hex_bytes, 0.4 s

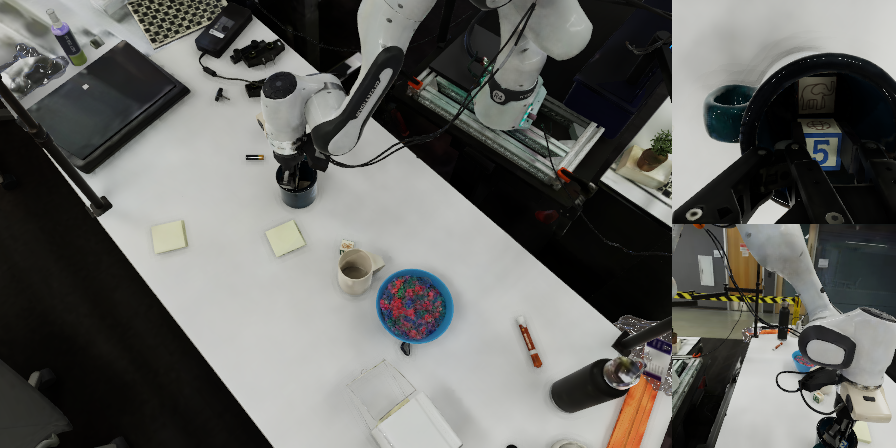R -110 1119 706, 0 100 0, -16 0 -99, 30. Camera 1188, 0 89 46, 100 0 0

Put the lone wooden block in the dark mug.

7FF8018077FB80480B7E0
